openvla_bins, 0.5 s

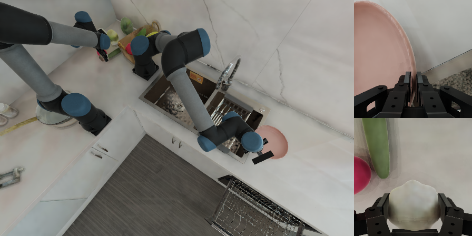R -515 -429 1146, 0 42 91, 65 69 -31, 55. L 427 157 878, 47 23 85, -80 52 30, 6. Camera 947, 0 -41 -91

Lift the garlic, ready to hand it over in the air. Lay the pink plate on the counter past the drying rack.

128 128 128 128 128 128 45 142 152 144 134 143 163 0
